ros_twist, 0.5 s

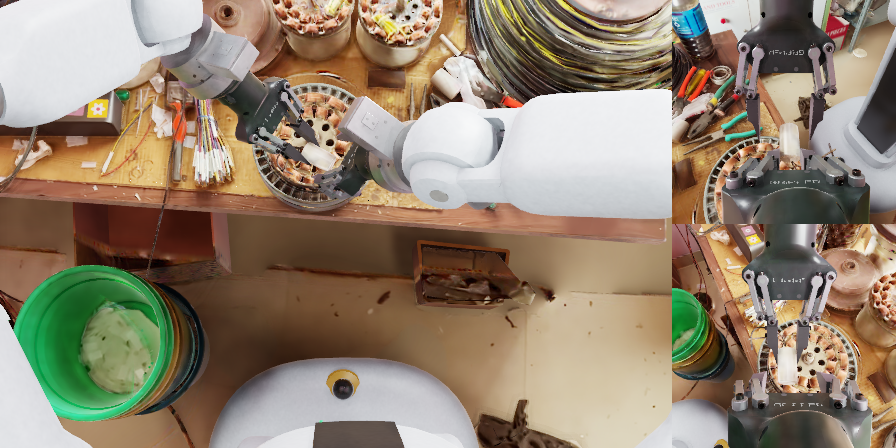R 422 22 566, 25 41 -87, 86 -51 1, 61. L 430 44 562, -33 -55 -77, -86 51 1, 24. Camera 142 16 1583, 19 0 -98, -2 -100 0

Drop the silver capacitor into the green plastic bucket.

right_twist: {linear: {x: -0.019, y: -0.075, z: 0.056}, angular: {x: -0.01, y: 0.03, z: -0.29}}
right_gripper: {position: 0.068}
left_twist: {linear: {x: -0.003, y: 0.003, z: -0.001}, angular: {x: 0.00, y: 0.01, z: -0.01}}
left_gripper: {position: 0.000}
